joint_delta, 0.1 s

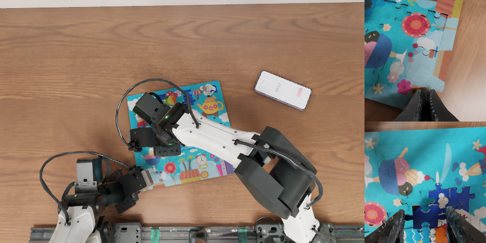R joints 53 120 83 -41 -6 -45, 253 102 46, 5 22 -97, 99 12 8, 41. L joints 2 55 4 -21 39 61, 138 157 20, 28 -60 -75, -90 -43 1, 0. Camera 27 30 890, 33 1 -95, 0 -100 -2

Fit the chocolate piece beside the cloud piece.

R505525503505492482497 L496507495484470500500
